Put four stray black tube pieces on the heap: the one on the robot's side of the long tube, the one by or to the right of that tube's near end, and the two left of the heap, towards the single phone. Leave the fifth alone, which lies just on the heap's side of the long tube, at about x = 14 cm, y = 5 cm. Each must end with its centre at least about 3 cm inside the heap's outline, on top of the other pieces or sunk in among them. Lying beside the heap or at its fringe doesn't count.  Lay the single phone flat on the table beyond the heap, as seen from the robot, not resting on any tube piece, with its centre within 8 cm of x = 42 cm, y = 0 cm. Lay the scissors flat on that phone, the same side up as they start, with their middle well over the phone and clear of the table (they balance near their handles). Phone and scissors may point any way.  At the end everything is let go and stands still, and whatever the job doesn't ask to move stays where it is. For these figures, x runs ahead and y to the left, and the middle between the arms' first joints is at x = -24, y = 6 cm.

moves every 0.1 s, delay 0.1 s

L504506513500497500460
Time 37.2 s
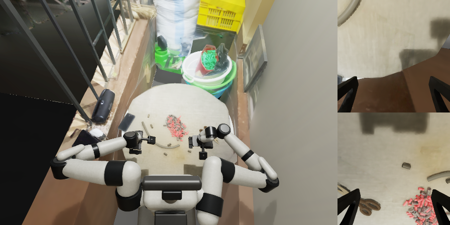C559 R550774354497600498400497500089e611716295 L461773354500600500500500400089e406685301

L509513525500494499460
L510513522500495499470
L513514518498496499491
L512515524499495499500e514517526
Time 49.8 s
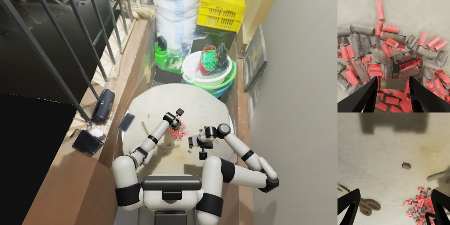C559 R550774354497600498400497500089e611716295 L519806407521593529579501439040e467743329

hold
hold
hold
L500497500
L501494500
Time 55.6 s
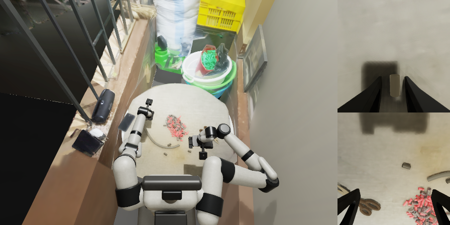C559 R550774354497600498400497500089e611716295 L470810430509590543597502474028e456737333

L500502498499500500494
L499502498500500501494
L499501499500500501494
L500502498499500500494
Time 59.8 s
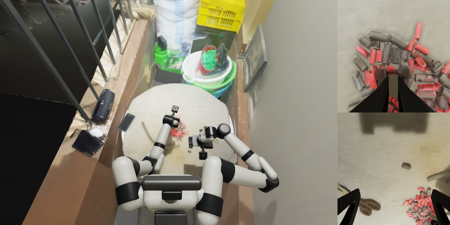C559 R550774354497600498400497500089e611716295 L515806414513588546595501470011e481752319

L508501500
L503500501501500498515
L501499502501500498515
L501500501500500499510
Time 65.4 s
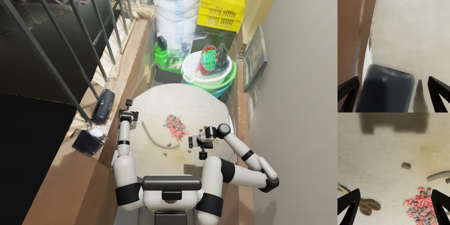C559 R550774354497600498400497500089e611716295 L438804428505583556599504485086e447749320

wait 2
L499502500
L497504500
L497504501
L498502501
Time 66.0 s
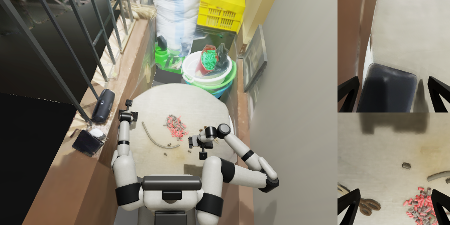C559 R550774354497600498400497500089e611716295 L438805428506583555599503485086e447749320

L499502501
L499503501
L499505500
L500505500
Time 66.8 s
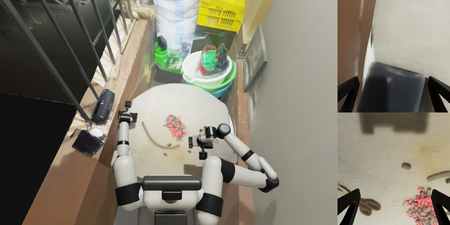C559 R550774354497600498400497500089e611716295 L436808428506583555599503485086e446748320

L501504501
L501503500
L500500500
hold
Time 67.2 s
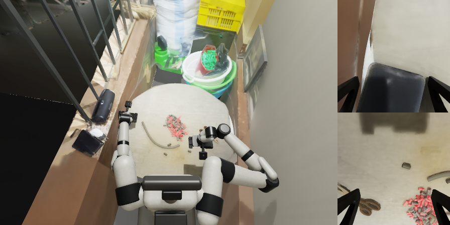C559 R550774354497600498400497500089e611716295 L436809428506583555599503485086e447748321

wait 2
L500500500500500500460
L500500500500500500460
L500500500500500500470
L501500500500500500470
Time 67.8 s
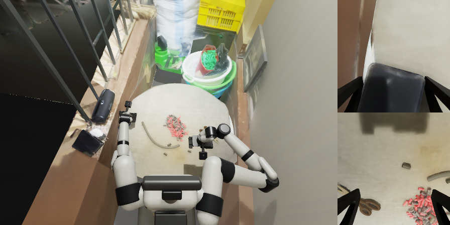C559 R550774354497600498400497500089e611716295 L436809428506583555599503485076e447748321

L501501500500500500470
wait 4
L503499498500496500490
L506497497500492500490
L507498495500487500490
L506498495500485499490
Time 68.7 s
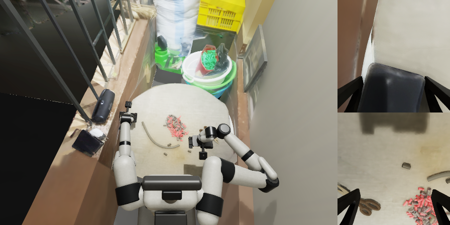C559 R550774354497600498400497500089e611716295 L437809427501583555600503493076e450750320

L504499494500484499490
L504499494500483500490
L503499494500483500490
L503498494500484500490
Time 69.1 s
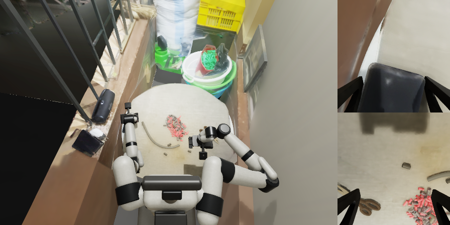C559 R550774354497600498400497500089e611716295 L437809424490583555599503513076e459753320

L500498493500484500490
L499498493501483500490
L499499494501483500490
L500498495501483500490e535487510
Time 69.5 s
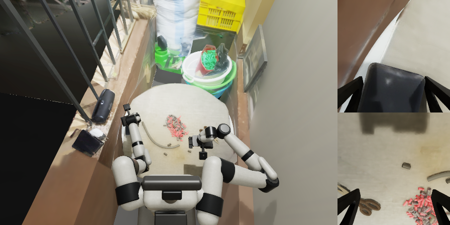C559 R550774354497600498400497500089e611716295 L437809421478583551593503536076e470753321

L499498495500484500490e534483512
L505498497500487499490
L505498499500491499490
L500499499500491500490
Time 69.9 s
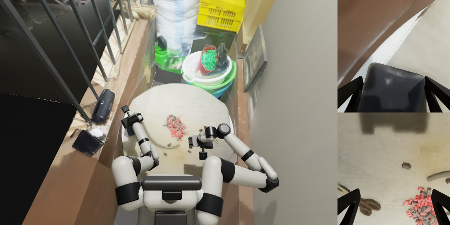C559 R550774354497600498400497500089e611716295 L435809418466583544582503557076e482747325

L498499498501490501490e514483510
L500500497501489500490e516479512
L505500500500494499490
L506500502
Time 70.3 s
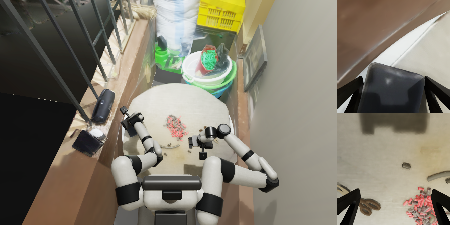C559 R550774354497600498400497500089e611716295 L433809416460582540573503568076e486742328

L502500501
L500501499500500500514
L500501499500500500512e503495503
L500501500500500500511e503494503
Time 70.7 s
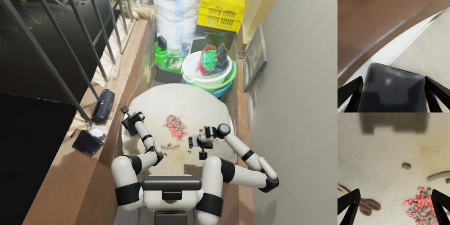C559 R550774354497600498400497500089e611716295 L434809417460583539572503569081e486740329

L502500502
hold
hold
hold
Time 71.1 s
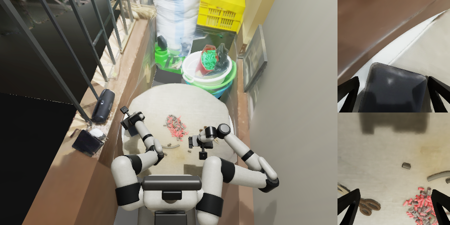C559 R550774354497600498400497500089e611716295 L434809417460583539572503569086e487739330

hold
hold
hold
hold
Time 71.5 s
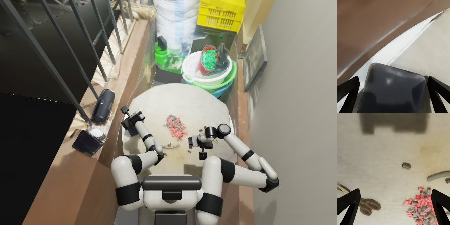C559 R550774354497600498400497500089e611716295 L434809417460583539573503569086e487739330

R496514503500505500460 L500498500
R493528506500511499460 L500495500
R491530503499510500470e494516500 L501495500
R491530503499509500490e494511502 L500491500
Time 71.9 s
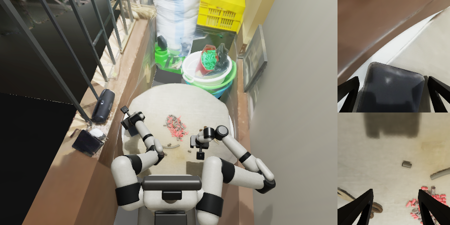C559 R549779356498600499400498507056e609721294 L435809417460583539573503569086e488739330

R493529510502511499500 L500489500e507492503
R493529512502511499500 L500487500e508491503
R487533505500512501500e490519501 L506483502499508499500
R488537504499514500500e489516502 L509478503498516498500
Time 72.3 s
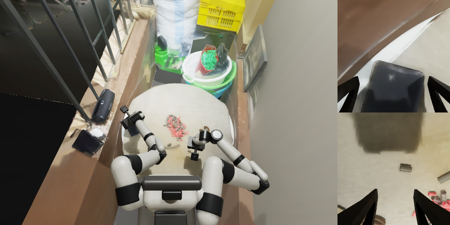C559 R546793358499600500402499522044e606728295 L435805416461583539574503567086e490738330

R494521505500509500500 L506486501499511499500
R496514509502510500500 L505493496498511499500e491521488
R496519507502514499500 L506493495496517498500e479531483
R495516501500510500500e497503502 L499490494497520500500
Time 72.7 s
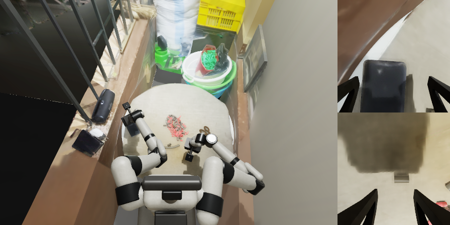C559 R544801359500600500406500535044e603733295 L439800417471585543584502554086e491741327

R497509497499503500500e502492506 L492492492497518501500
R503499503 L496495490495519501500
R506496509 L496493491496520501500
R504500503 L493490491497520503500
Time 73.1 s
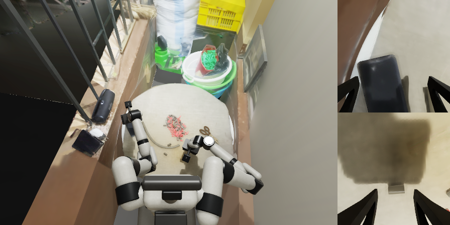C559 R541805359500600499409500542044e602733295 L443795416489588546597500524086e475752321

R503500502e503491505 L493492489496519503500
R502500502e503489506 L496491489496520502500
R502499501 L495488491497520502500
L494487489497520502500
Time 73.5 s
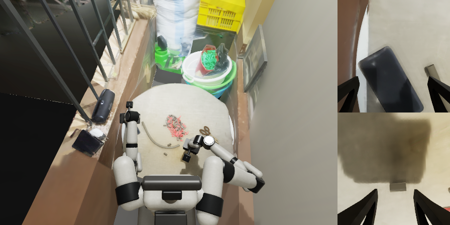C559 R542805359500600500409500542044e603731296 L443793412502590543600501495086e454755315

L495488487496520502500
L495488486496520503500
Re502491506 L495487486497520504500
Re502490506 L497486484497521503500
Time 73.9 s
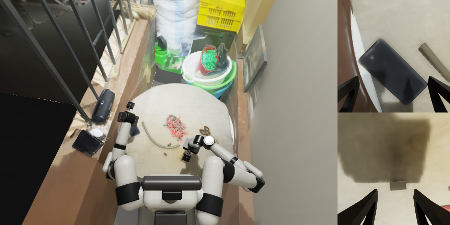C559 R542805360500600500410500543044e603731297 L443789407511592537596500471086e437750312

R502499502 L497486483497521503500
R501499502 L496485482497521504500
L497485480497521504500
L497484478497521503500
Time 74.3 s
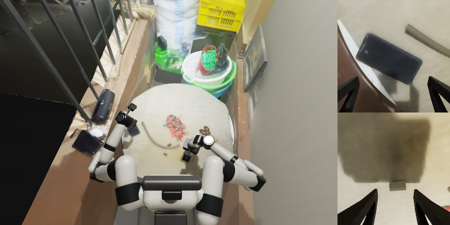C559 R542805360500600500409500543044e604729298 L443783400519594528581501442086e420739308

L496484476497521503500
L497485474497520504500
Re501493504 L496485473497520504500
Re501493505 L496484471497520504500
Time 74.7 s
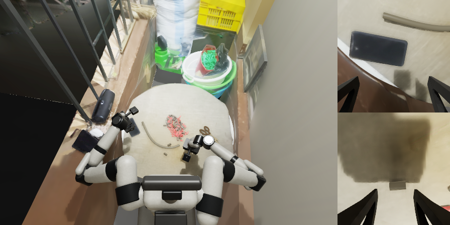C559 R542805360500600500410500543044e604728298 L444776391523596519561501421086e410729302

R501499502 L496484470497520504500
R501499502 L498484467497521504500
L498484466497521505500e480462480
L499486466497519505500e482459481
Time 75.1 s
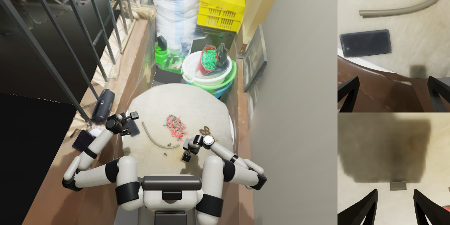C559 R542805360500600500410500543044e604727299 L443768380523597510535502406086e402720295

L497488471499516505500
L497492476499513504500
L501501475496511502500
L503503477495508501500e498492488
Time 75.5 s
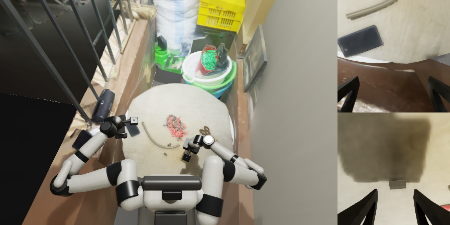C559 R542805360500600501409500542044e604727299 L442760372519598507515504401086e398710287

L502500483497507502500e499494491
L502502485497506501500
Re500495503 L503503487497505500500
Re500495504 L503500491499504500500
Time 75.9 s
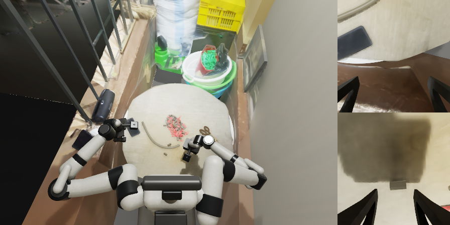C559 R542805360500600500409500543044e604726299 L442759366517598503507502400086e398710283

L503499493499503500500
L503500492498503500500
L503499493499504500500
L503499494499504500500
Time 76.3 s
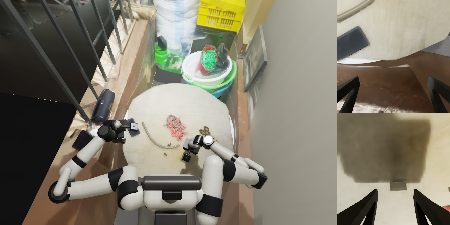C559 R542805360500600500409500542044e604725300 L442758364516599502503502400086e398711281

L503500494e501497497
L503500496
L502503498
L502504499
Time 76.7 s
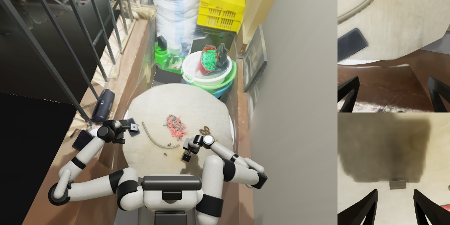C559 R542805360500600501410500543044e604725300 L443757363516599502501501400086e398711280

L502502501
L501502501
L501502501
hold
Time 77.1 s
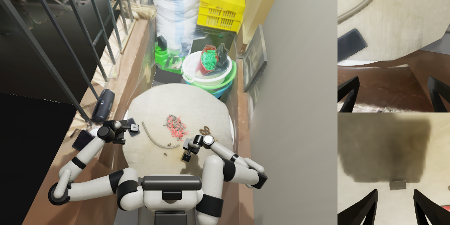C559 R542805360500600500409500543044e604725300 L443757363517599501500501400086e398711280

hold
hold
hold
R498503501499494500500
R497505502499488500500
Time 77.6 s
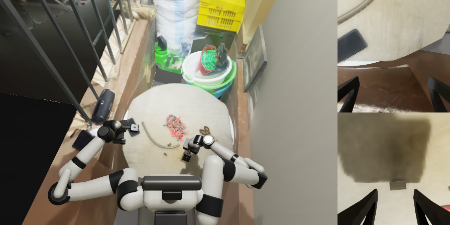C559 R543805360501600500409501542044e604725300 L443758363517599501500501400086e398711280

R495506502500491501500
R495506502501496501500
R498508501
R498508499
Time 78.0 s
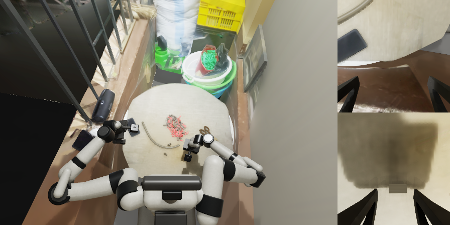C559 R543807360500600499406500534044e603726301 L443758363517599501500501400086e398711280

R496505498
R497505497
R497506498
R498508498
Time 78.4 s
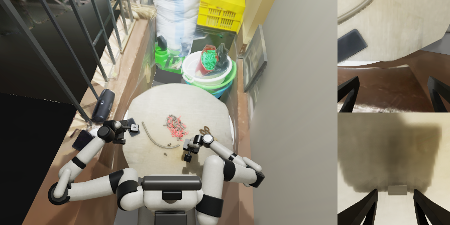C559 R543809361501600500406501534044e602727302 L443758363517599501500501400086e398711280

R497507498
R497505497
R497503497
R497503498
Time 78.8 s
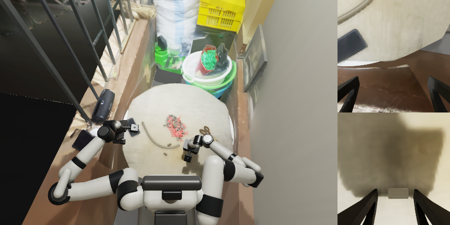C559 R543810361501600500406501534044e602728302 L443758363517599501500501400086e398711280

R497503498
R497503497
R497503497
R497503497
R497503497
R497503497
R497501497
R497498497
R497499497500499501495
R497499498500499501495
R497500498500499500494
R497500498500499500494
R497500498500499500494
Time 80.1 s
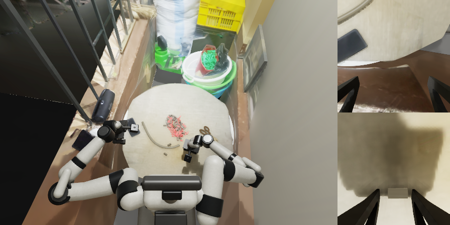C559 R543810361500600500406500534038e602728302 L443758363517599501500501400086e398711280

R497500498500499501494
R498500498500499500494
R499500499500499500494
R499500500500499500494
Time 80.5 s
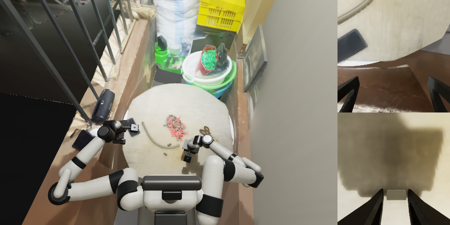C559 R542810361500600500406500533029e602728301 L443758363517599501500501400086e398711280

R500500500500500500494
R501500500500500500494
R501500500500500500494
R500500500500500500494
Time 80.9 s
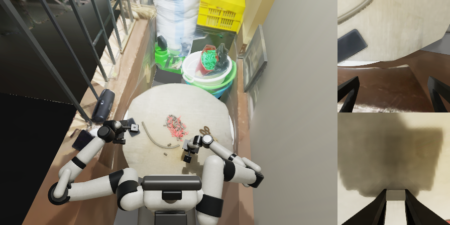C559 R542810360500600500406500533021e602728301 L443758363517599501500501400086e398711280

R500500500500500500494
R500500500500500500495
R500500500500500500507
hold
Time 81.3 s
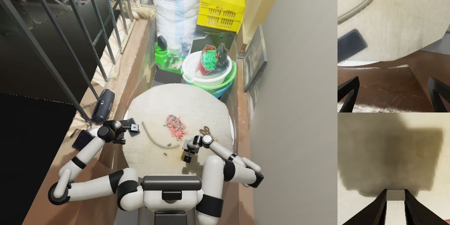C559 R542810360500600500406500533021e602728301 L443758363517599501500501400086e398711280

hold
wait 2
R500488500
R500476500
R497471509500506500500
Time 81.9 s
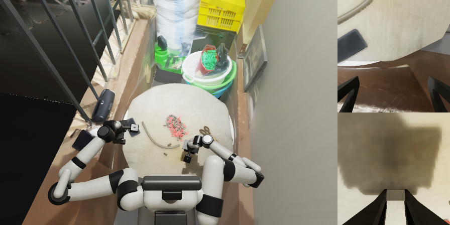C559 R541808359499600499405499532021e602728302 L443758363517599501500501400086e398711280

R496472522501512499500
R490481531501512499500
R483489535501510500500
R484495534501510501500
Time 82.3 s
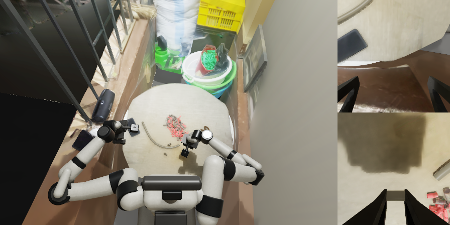C559 R540800365501600499409501542021e602726304 L443758363517599501500501400086e398711280

R485496534501510501500e482505523
R484496536501510500500e479501526
R484495535501509500500
R482495535501508501500
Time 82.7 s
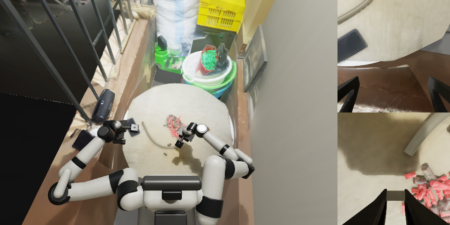C559 R534800378500600499416501555021e594730312 L443758363517599501500501400086e398711280

R484498533500509500500
R487497532501509499500e479496523
R490495523501506500500e487489519
R493500517502504500500
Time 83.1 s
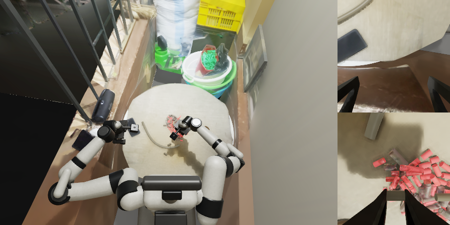C559 R528801390501600499423501564021e585732320 L443758363517599501500501400086e398711280

R495507513501505501500
R495510510500505500500
R496509508500504500500e492496508
R496507507500503500500e494494508
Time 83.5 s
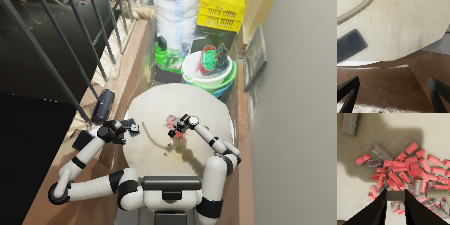C559 R526802394500600499427501568021e581732323 L443758363517599501500501400086e398711280

R498503507
R497499509502503501500
R498500508502503501500
R499502507
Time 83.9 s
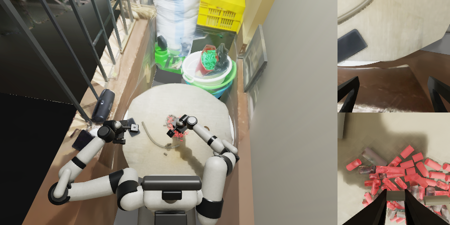C559 R525806395500600499429501570021e579731325 L443758363517599501500501400086e398711280

R500502507500502500500e495494506
R499502506501502500500e496493506
R499499506501502500520
R498497505501501500520
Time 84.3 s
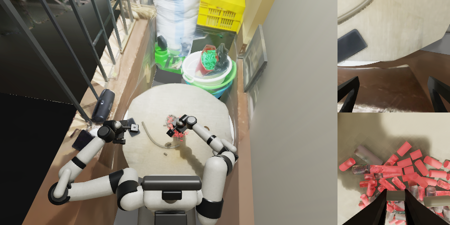C559 R525808396500600499430501571024e578730326 L443758363517599501500501400086e398711280

R499497503500501500513
R500497503
R500498503
R500498503
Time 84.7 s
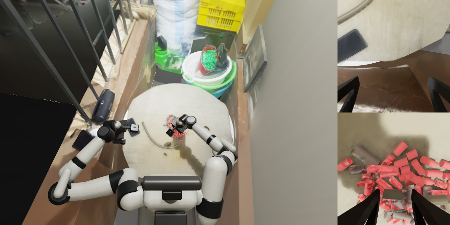C559 R524807397500600500430500572039e577730327 L443758363517599501500501400086e398711280

R500498502
hold
hold
hold
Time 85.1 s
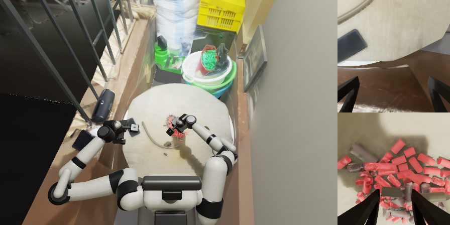C559 R524807397500600500431500572039e577730327 L443758363517599501500501400086e398711280

hold
R500497500
R501494500
R501488500
R500483500
R495483488501498500506
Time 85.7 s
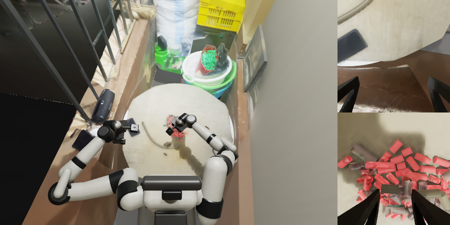C559 R524804397499600499431500572039e578729327 L443758363517599501500501400086e398711280

R489485475501496500506e515488495
R491493476499496499500e511488497
R493497479500497499500
R490496478502498500500
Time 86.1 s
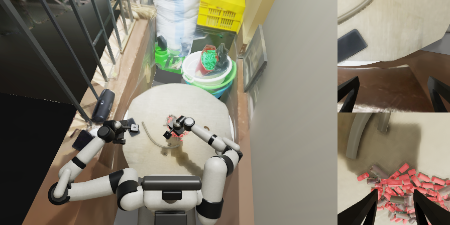C559 R519800389500600498427501569044e581726326 L443758363517599501500501400086e398711280

R483498467501496500500
R490501478
R492502478500498499500
R491502473500497499500e504495497
